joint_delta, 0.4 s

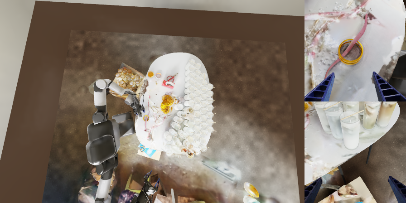R joints 58 -85 -58 -89 32 -58 19, 348 -505 226, 71 42 -56, 52 -86 2, 103. L joints 98 124 101 -122 126 41 137, 337 134 150, 14 -65 -75, -98 -21 0, 61. Camera 469 153 1167, 2 9 -100, 97 -23 0

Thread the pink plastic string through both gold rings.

done
